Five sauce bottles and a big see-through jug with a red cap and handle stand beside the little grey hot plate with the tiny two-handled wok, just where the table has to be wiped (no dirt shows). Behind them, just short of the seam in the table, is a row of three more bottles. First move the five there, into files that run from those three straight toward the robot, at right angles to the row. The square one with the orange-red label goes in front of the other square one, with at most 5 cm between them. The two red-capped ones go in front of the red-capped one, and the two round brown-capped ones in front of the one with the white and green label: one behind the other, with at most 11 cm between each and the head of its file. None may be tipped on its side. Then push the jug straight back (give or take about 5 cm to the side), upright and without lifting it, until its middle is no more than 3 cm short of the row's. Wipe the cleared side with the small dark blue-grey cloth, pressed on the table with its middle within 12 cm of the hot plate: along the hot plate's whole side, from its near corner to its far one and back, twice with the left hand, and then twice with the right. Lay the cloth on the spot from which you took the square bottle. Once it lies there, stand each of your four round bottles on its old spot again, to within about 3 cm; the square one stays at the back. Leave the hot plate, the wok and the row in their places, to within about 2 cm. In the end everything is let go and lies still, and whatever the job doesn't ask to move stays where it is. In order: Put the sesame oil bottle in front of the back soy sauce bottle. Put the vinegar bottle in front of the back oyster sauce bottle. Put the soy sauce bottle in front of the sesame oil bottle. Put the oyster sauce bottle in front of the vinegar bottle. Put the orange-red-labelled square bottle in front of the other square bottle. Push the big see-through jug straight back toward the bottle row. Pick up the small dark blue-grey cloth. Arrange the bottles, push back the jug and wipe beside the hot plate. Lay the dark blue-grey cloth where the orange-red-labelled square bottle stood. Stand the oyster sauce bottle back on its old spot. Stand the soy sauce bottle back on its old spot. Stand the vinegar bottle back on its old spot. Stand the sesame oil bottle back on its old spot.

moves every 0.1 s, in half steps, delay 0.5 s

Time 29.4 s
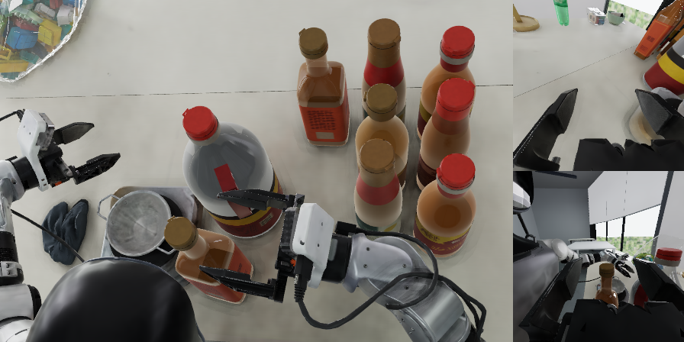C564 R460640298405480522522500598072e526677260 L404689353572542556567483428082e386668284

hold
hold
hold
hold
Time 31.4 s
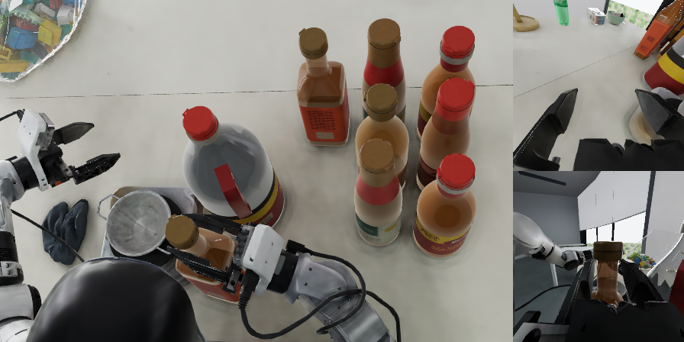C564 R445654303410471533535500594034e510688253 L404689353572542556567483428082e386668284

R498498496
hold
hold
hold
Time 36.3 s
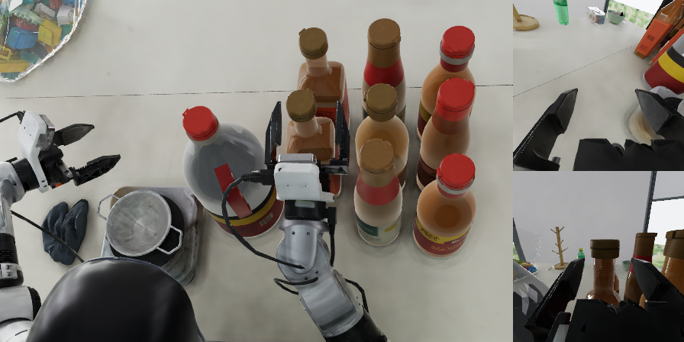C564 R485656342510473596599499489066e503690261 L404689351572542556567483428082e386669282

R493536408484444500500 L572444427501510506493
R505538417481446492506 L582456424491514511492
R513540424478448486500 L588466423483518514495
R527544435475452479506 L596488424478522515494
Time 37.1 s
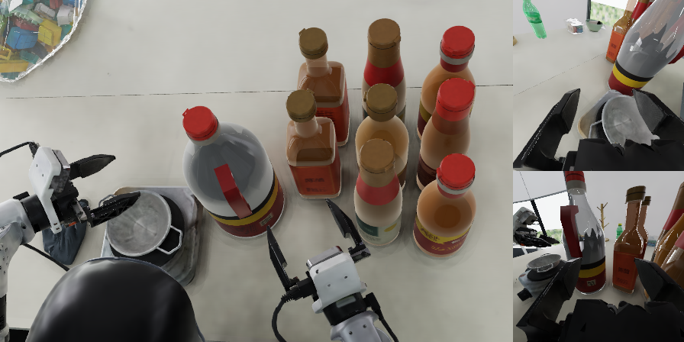C564 R479674312457496590590503544075e520674230 L421675330576540551560487421073e382671266

R551538468478470466500 L550556466498488514500e517524490
R540522481487480475500 L541548473501484512500
R529514491492488485500 L542538479505484507500
R516504498497498494500 L534536482505482511500
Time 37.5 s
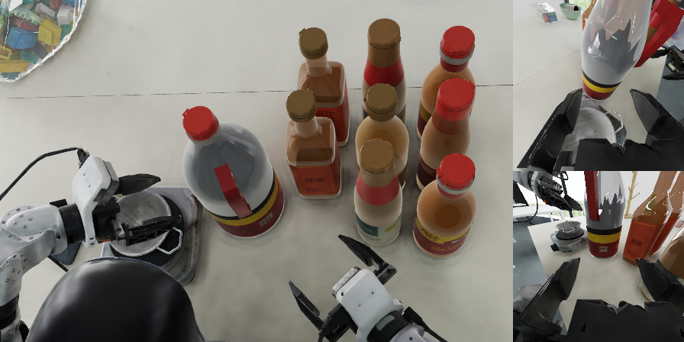C564 R483684300434522572573497568080e530657227 L439674320578549538551484416067e384672273

R510502501 L530538482504482514500e510508497
R506498501 L528534483501482512500e504502500
R506498503 L524530485501482510500
R506498503 L524522483498490504500
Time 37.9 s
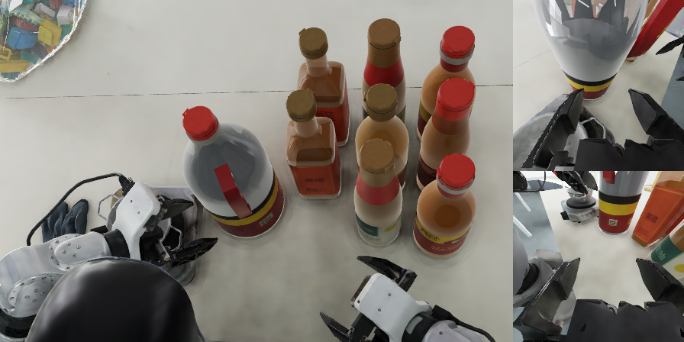C564 R489691295429542556560494580080e533648230 L447682315571555543558489419063e388677273

R506498503 L517514486498494502500
R504498502 L511508489
L507504493
L506502495
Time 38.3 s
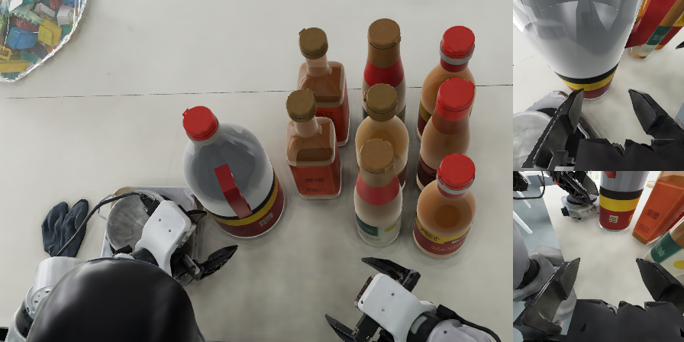C564 R491691294429544554558494581080e533648230 L452688313559559556569500427063e391680273

L504502496
L506502495
L504502496
L504502496
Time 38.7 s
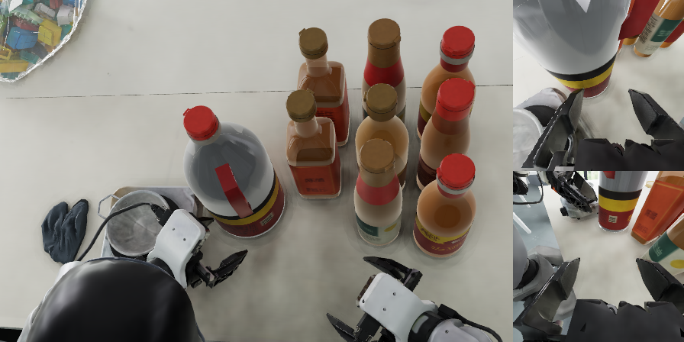C564 R491691294429545555559494581080e533647230 L454690312555559558572502430063e393681274

hold
hold
hold
hold
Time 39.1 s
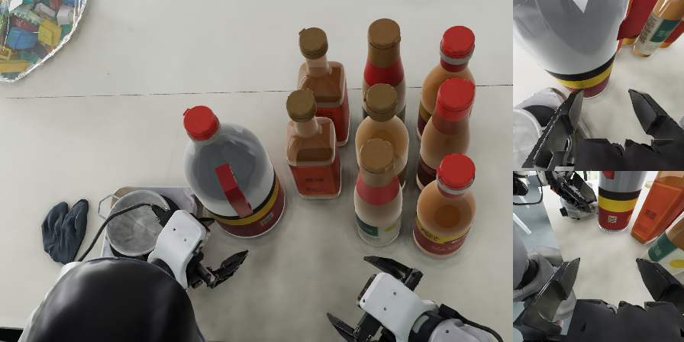C564 R492691294429545555559494581080e533647230 L454690312555559558572501430063e394681274

L498502504500494500500
L497504506500488500500
L496506515500476500500
L495508523498466502500
L495510525498460502500
L493510527498456502500
L492510531500456502500
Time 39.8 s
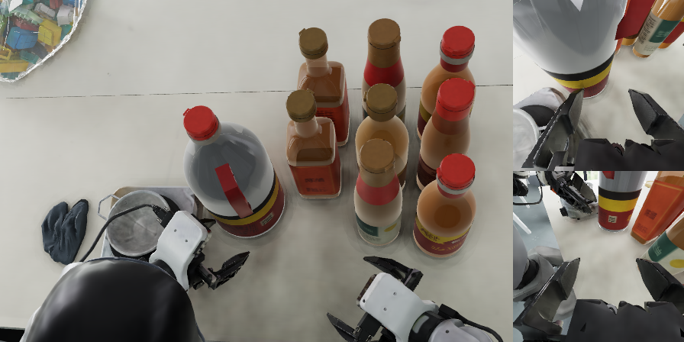C564 R492691294429545555559494581080e533647230 L454690312555559559573501431063e394682274

L490508537502456504500
L498506549506466501500
L505502558510478501500
L509498563512484501500
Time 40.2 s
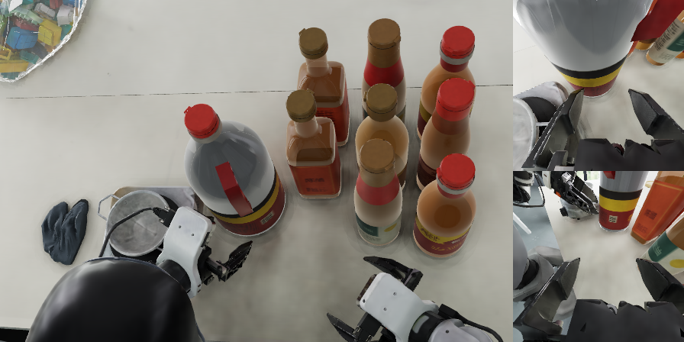C564 R492691294429545555559494581080e533647230 L454691315542560568585500447063e400685273

L508498568512482501500
L506498568512482499500
L504496570514484498500
L504496570514486500500
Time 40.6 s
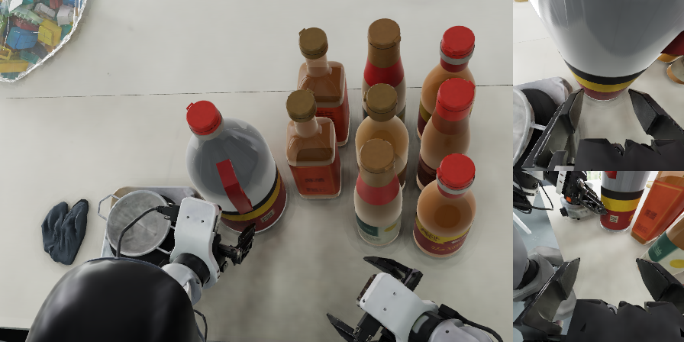C564 R492691294429545555559494581080e533647230 L454693321526560575594500467063e408689274

L504494570514486500500
L504494570514488498500
L502494568514490498500
L502492568514492498500
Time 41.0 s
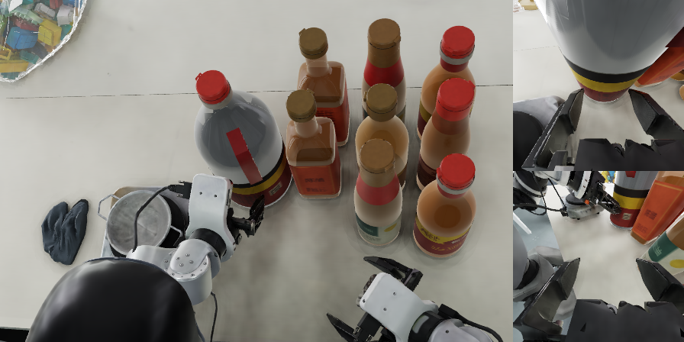C564 R491691294429545555559494581080e533647230 L457694331521556580597501474063e412688278

L502490570514492500500
L501490564514494500500
L501490558514494500500
L501488540510498501500
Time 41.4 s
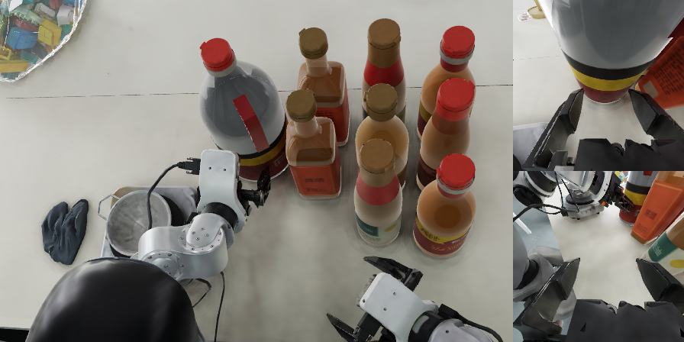C564 R491691294429545555559494581080e533647230 L459695342517552584598501480063e414686283

L497488530508498501500
L498486516508498499500
L497486512508498499500
L497484510506498501500
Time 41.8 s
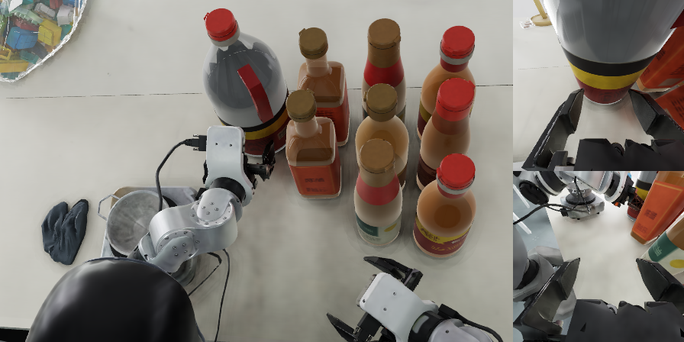C564 R491691294429545555559494581080e533647230 L460695352515547587599501483063e416684287

L497484508506498501500
L497484508506498501500
L499484508506498501500
L497484508506498501500
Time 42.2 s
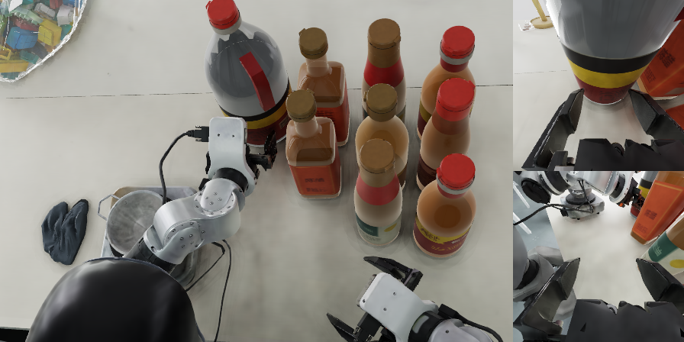C564 R491691294429545555559494581080e533647230 L460696356514546588599501483063e417683289

L499486506
L499488506
L498492504
L498494502
L498496500
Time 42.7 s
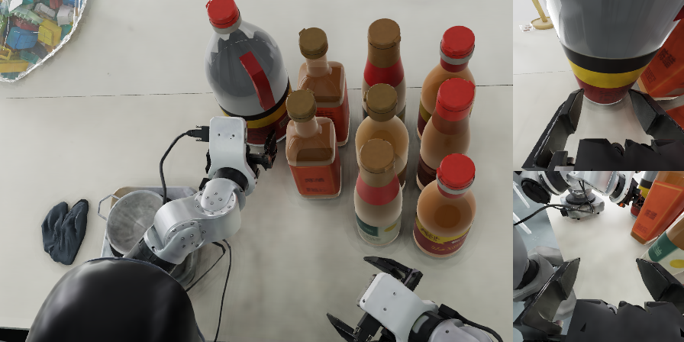C564 R491691294429545555559494581080e533647230 L460696356514545588599502483063e417683289

hold
hold
hold
hold
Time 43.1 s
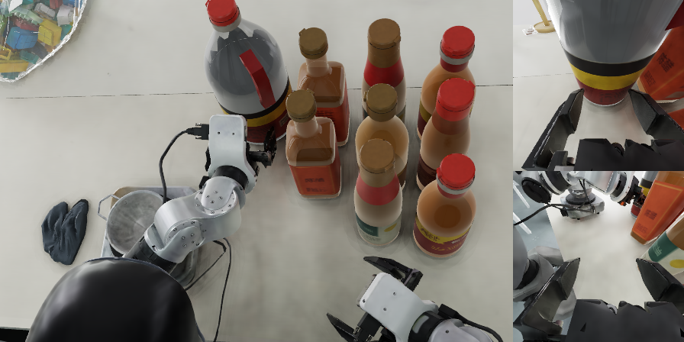C564 R491691294429545555559494581080e533647230 L460695357514544589599502484063e417683289

L491494493496502500500
L482486484494504501500
L452470471490506499500
L431462462486508498500
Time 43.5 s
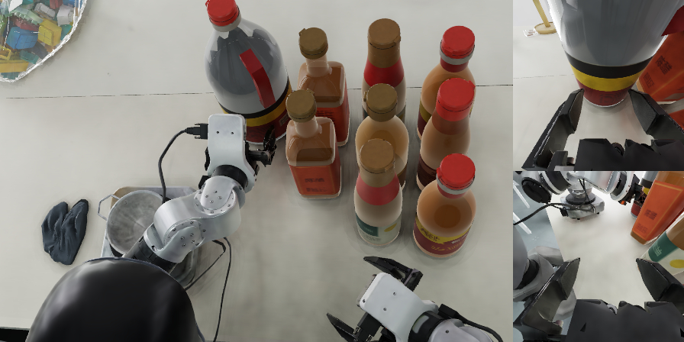C564 R491691294429545555559494581080e533647230 L460694357514543589599502484063e417683289

L407462460485510496500
L401468459485512494500
L393478462483512494507
L391482464483510492507
L385490465481504492508
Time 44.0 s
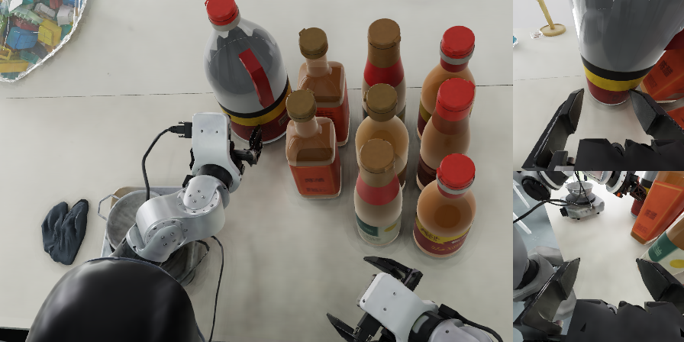C564 R491691294429545555559494581080e533647230 L455690356514544589599502484063e414683289

L385496461481502492505
L382506455477498493507
L383518449473496495505
L388526438470492497506
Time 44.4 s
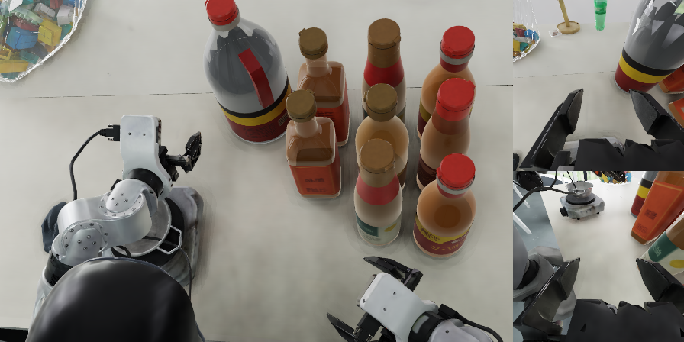C564 R491691294429545555559494581080e533647230 L432683350515550585599500483067e397679284

L391534430466490500500
L406546418462490502500
L413554411460490505500e474452435
L432558413460492507500e481454440
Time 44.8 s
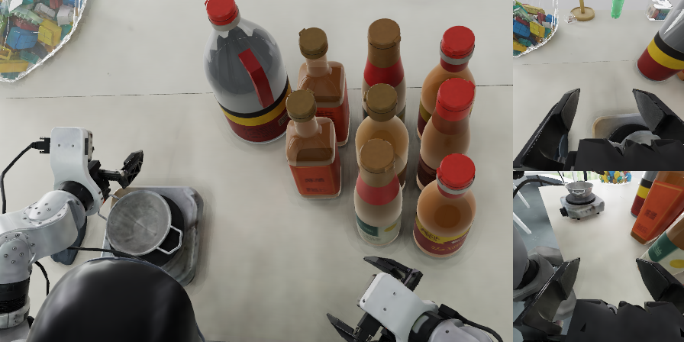C564 R491691294429545555559494581080e533647230 L410682344514559580599497485076e384672274

L447552424467494508500
L472536451478496503500
L480528462482496504500
L491518477488498499500e494480487
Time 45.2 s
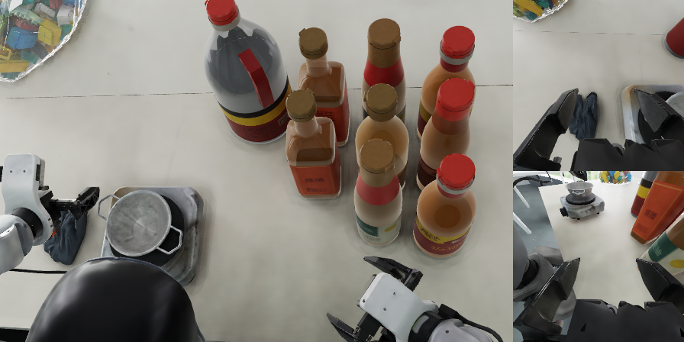C564 R491691294429545555559494581080e533647230 L392689331508574567600497491080e378665263

L494514481492498499500e495480489
L498510486494498497500
L503506492495498493500
L503508488493500495500
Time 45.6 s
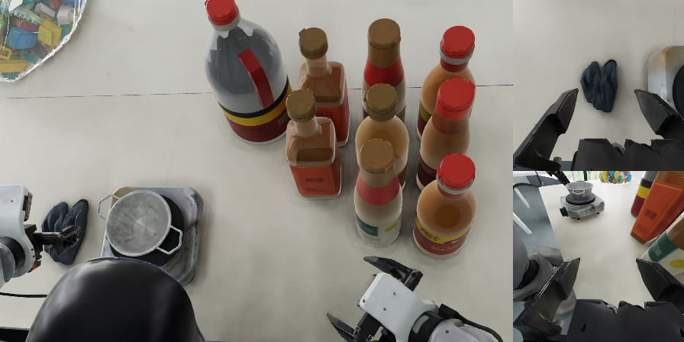C564 R491691294429545555559494581080e533647230 L384696321502584554600501494080e376660256

L501510488493498495500
L499508490496498496500
L499504494
L500504496
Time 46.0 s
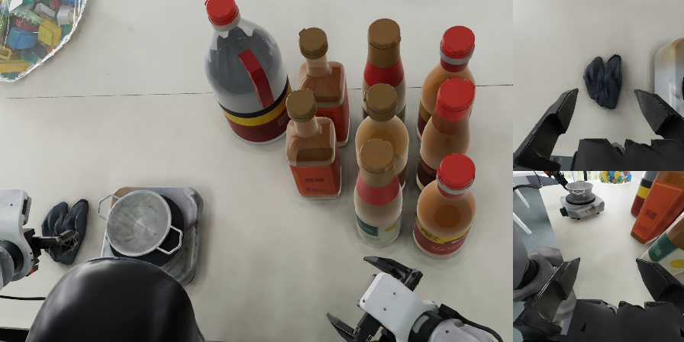C564 R491691294429545555559494581080e533647230 L382697319500585553600503495080e376658254

hold
hold
hold
L498510500
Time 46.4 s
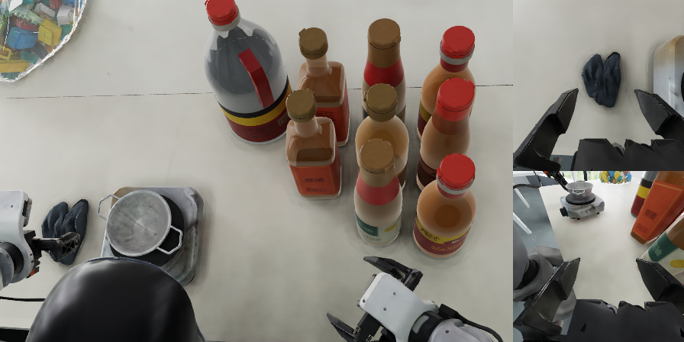C564 R491691294429545555559494581080e533647230 L383698318501586552600501495080e376658254

L496520502500498500500
L493532511500496502500
L488538519500494504500
L490530533
L491520541
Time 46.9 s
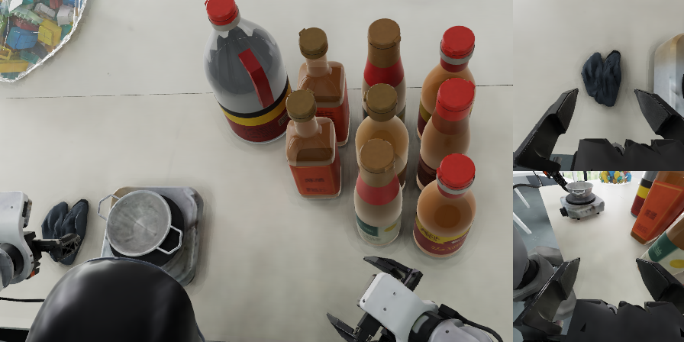C564 R491691294429545555559494581080e533647230 L383698318502586551600500495080e376658254

L494512535
L493510523500498502500
L493506511500498502470
L495500507502500504470
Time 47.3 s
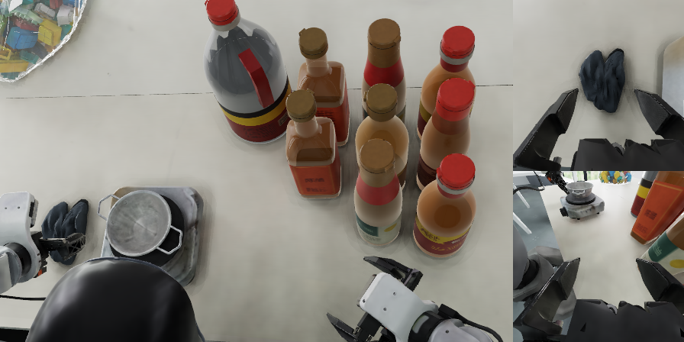C564 R491691294429545555559494581080e533647230 L383703320502586551600500497080e376660256

L496498504500500504480
L496496504500500504479
L498498502500502502479
L496498502
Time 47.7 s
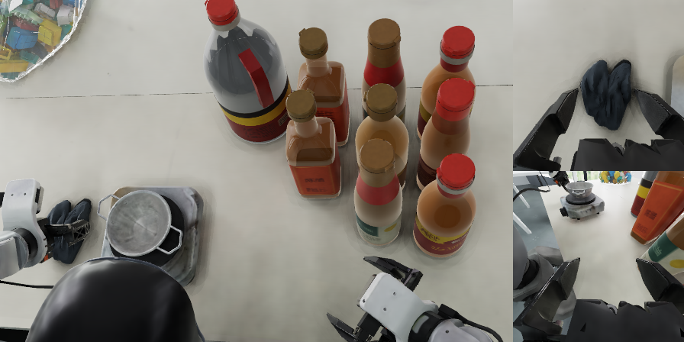C564 R491691294429545555559494581080e533647230 L382705325501586551600499498076e376661261

L496498502
L496498502
L498498502
hold
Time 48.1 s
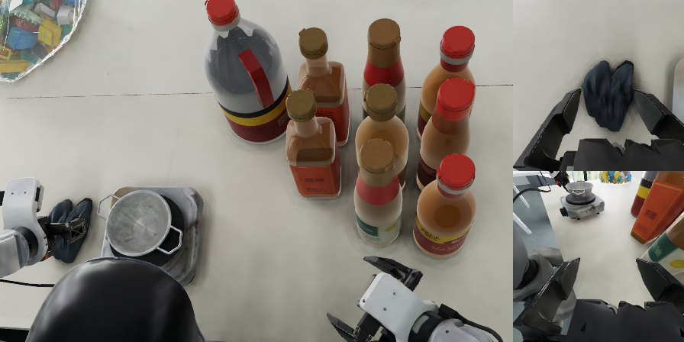C564 R491691294429545555559494581080e533647230 L382705326501586551600500499071e376661261

hold
L503480506
L503462510
L521430522500510498490
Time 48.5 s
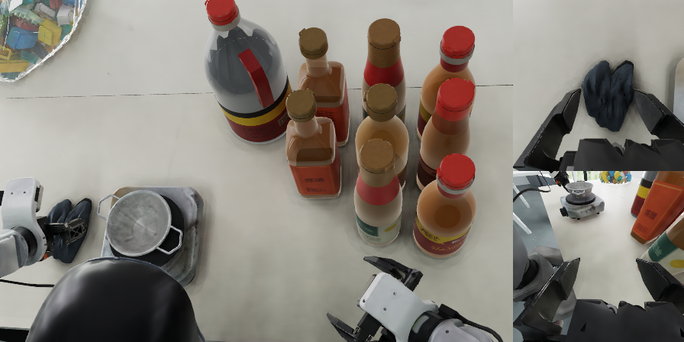C564 R491691294429545555559494581080e533647230 L382705326501586550600500498071e376660262

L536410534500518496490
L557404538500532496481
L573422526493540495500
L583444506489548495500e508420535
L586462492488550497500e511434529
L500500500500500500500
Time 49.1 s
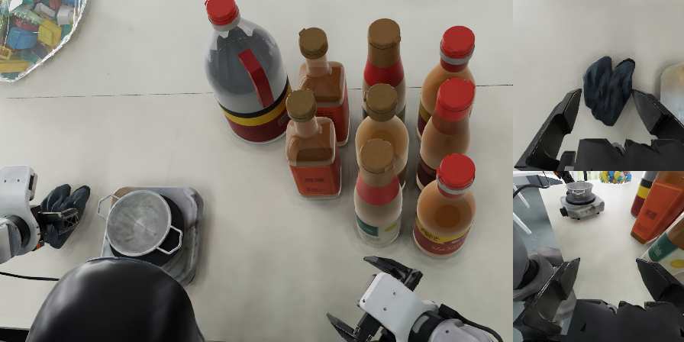C564 R491691294429545555559494581080e533647230 L383696330501585552600503494062e376656265

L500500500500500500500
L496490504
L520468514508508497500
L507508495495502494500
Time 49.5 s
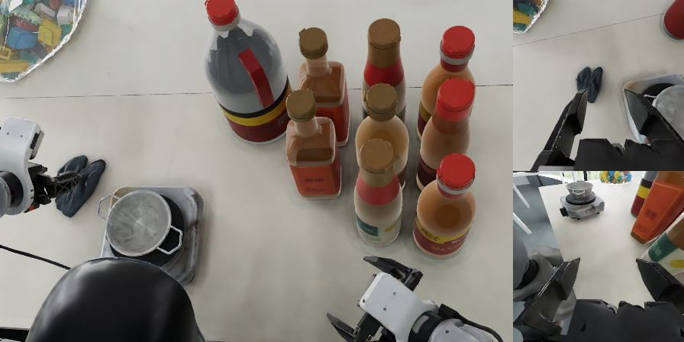C564 R491691294429545555559494581080e533647230 L395679336514584552595504469051e376644274

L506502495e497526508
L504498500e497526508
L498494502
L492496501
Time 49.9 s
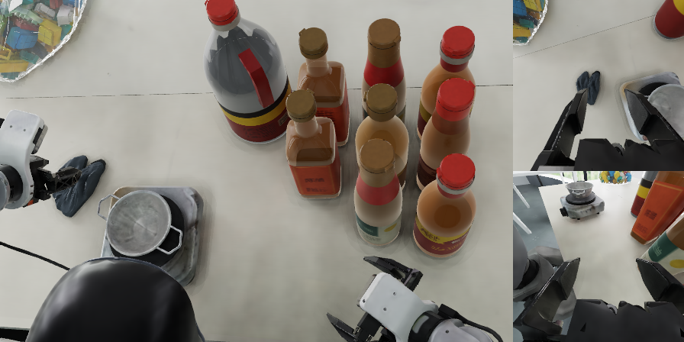C564 R491691294429545555559494581080e533647230 L396677337514584552594506466051e376638274

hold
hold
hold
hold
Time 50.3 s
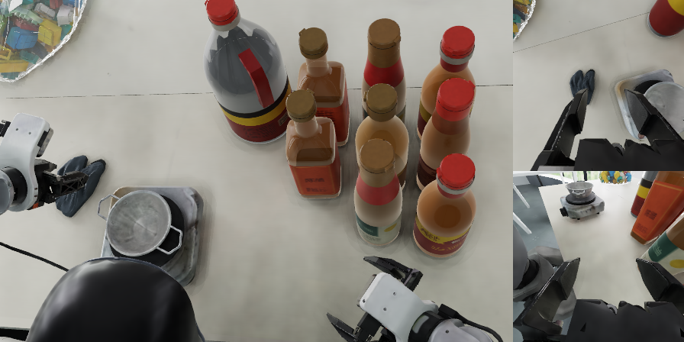C564 R491691294429545555559494581080e533647230 L397678336517585550593503464051e376641275

hold
hold
L499512506500498498510
L497526510500498496510
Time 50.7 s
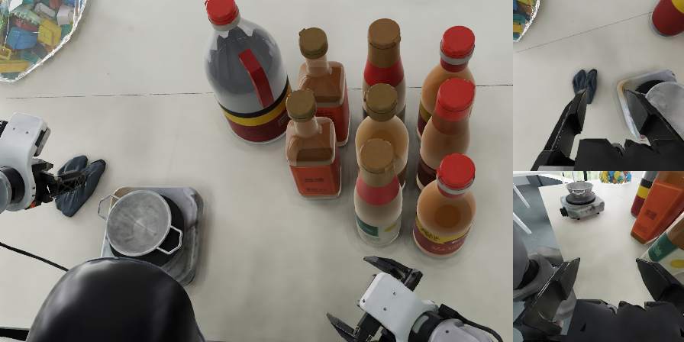C564 R491691294429545555559494581080e533647230 L396678336516585551594503465051e376640275

L488556519497496492513
L479576525495496491508
L462588520489500495513
L451586512488506501509
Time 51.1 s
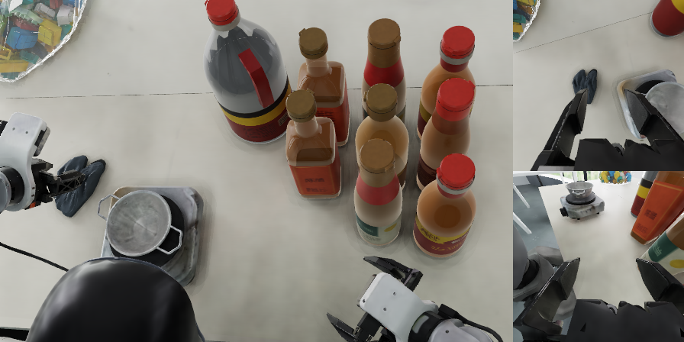C564 R491691294429545555559494581080e533647230 L396678336516585551594503465052e376641275

L445566496489512507511
L446552482487516510507
L462530482491516509500
L474520485495512507500
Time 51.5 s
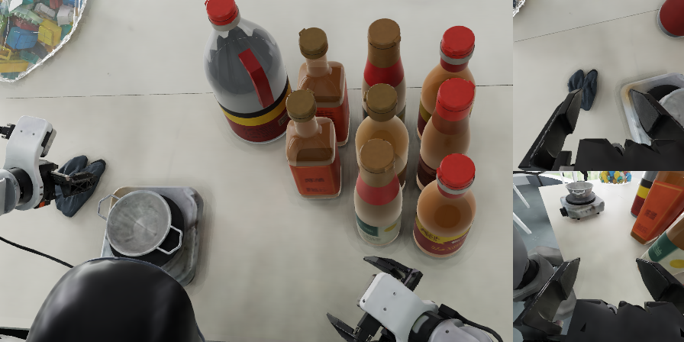C564 R491691294429545555559494581080e533647230 L396686339520584550594498467066e376646276

L487508493498506504500
L494502497
hold
hold
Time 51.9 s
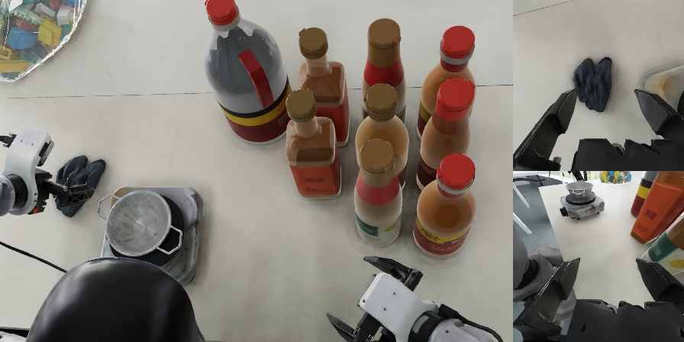C564 R491691294429545555559494581080e533647230 L387698339522588542592496461081e377648278

hold
L496510500
L494518503500496504500
L491528513502494504500
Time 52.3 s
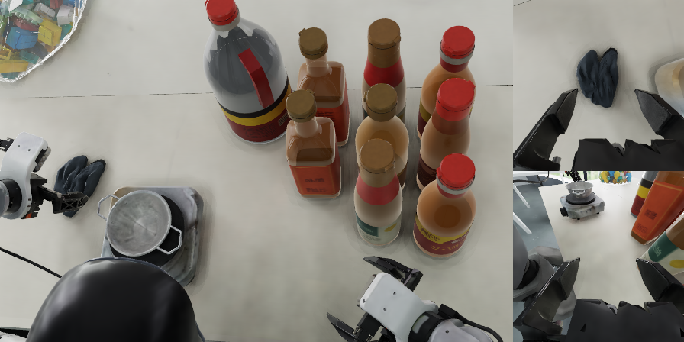C564 R491691294429545555559494581080e533647230 L384700338522589540591497458081e377648278

L492534519504492504500
L497528529504494504500
L504518536502496504500
L505514526
L504510516498498500500
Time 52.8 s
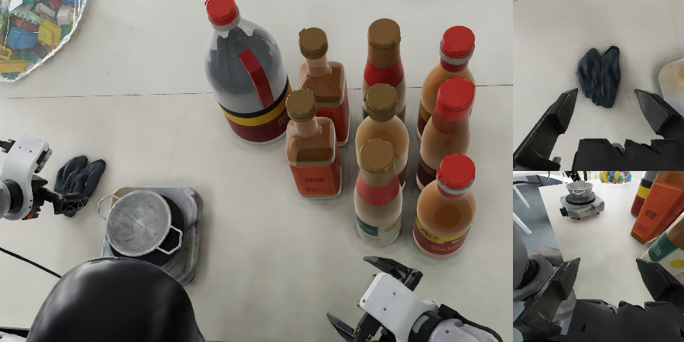C564 R491691294429545555559494581080e533647230 L384701338521589540591498459081e377649278

L500508504498500500469
L502506500498500500469
L502502500500500500480
L504502500500500500481
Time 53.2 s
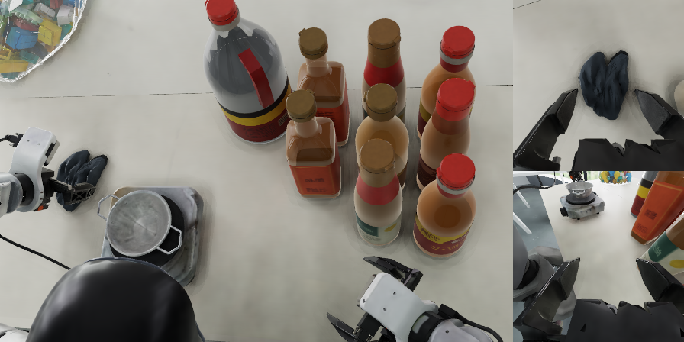C564 R491691294429545555559494581080e533647230 L384704344518588544592500462081e379653281

L504502500500502500481
L504502500
L506502499
L504502500
